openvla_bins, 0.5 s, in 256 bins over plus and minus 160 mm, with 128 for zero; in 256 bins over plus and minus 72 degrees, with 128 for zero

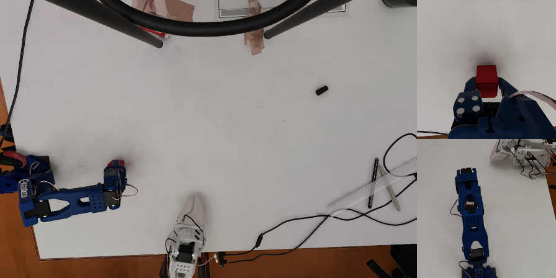R -236 76 772, -23 -23 94, -5 97 22, 29. Camera 758, 0 26 -97

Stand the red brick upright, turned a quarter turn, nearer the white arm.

127 132 130 128 126 130 95
